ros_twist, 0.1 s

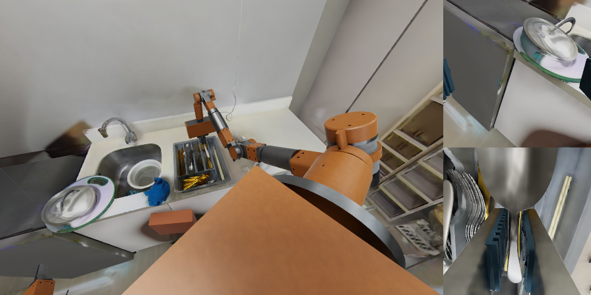R 579 -413 115, -1 0 -100, -39 -92 0, 10. L 467 383 147, 93 -1 -36, 9 -96 27, 88. Base. Head -45 48. Camera 41 -42 765, 48 -47 -74, -71 -71 -1

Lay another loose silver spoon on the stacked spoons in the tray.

right_twist: {linear: {x: 0.173, y: 0.217, z: 0.019}, angular: {x: -0.01, y: -0.02, z: -0.49}}
right_gripper: {position: 0.000}
left_twist: {linear: {x: 0.000, y: 0.000, z: 0.000}, angular: {x: 0.00, y: 0.00, z: 0.00}}
left_gripper: {position: 0.088}
cmd_vel: {linear: {x: 0.000, y: 0.000}, angular: {z: 0.00}}
head: {pan: 0.00, tilt: 0.00}
